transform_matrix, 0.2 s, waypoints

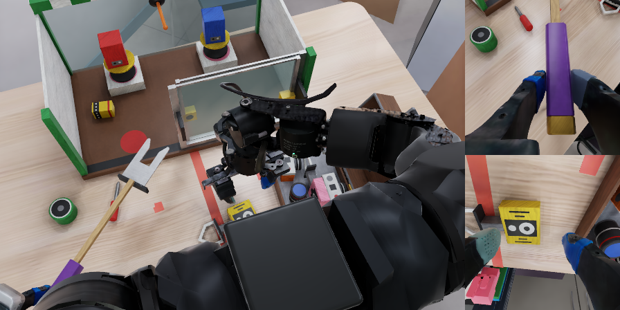R 239 -66 66, -12 2 -99, 11 -99 -3, 61. L 153 275 129, 58 -62 -53, -73 -68 -1, 20. Camera -51 66 787, 45 -16 -88, -34 -94 0
right matrix: 0.987 0.109 -0.115 0.239 0.112 -0.993 0.022 -0.066 -0.112 -0.035 -0.993 0.066; gripper: 0.061
left matrix: 0.358 -0.730 0.582 0.153 -0.390 -0.683 -0.617 0.275 0.848 -0.006 -0.529 0.129; gripper: 0.020

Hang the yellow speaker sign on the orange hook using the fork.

right matrix: 0.988 0.109 -0.107 0.236 0.111 -0.994 0.014 -0.058 -0.105 -0.026 -0.994 0.059; gripper: 0.062
left matrix: 0.358 -0.730 0.581 0.153 -0.390 -0.683 -0.617 0.275 0.848 -0.006 -0.530 0.129; gripper: 0.007
